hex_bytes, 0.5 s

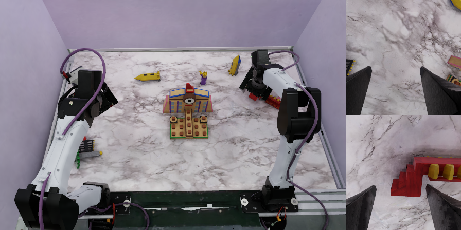R 361 907 629, 25 88 40, 83 2 -56, 71. L -251 739 465, -22 72 66, 84 -21 51, 69. Camera 944, 0 87 50, 100 0 0

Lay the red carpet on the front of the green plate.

7FC8008077F780880C276800800800800800800318
